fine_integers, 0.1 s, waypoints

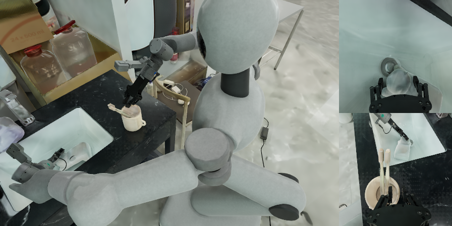R 403 27 108, 35 63 -69, 87 -50 -1, 22. L 632 304 -96, 48 -50 -72, -16 -86 48, 70. Camera -16 503 723, 28 -60 -75, -91 -42 0
40261,2745,10815,-22257,-12874,-9409,2213,63242,30359,-9559,25078,-369,7071,7040

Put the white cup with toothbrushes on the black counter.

39617,1196,15724,-22270,-12828,-9530,2206,63525,31832,-1385,24945,-416,7329,7040
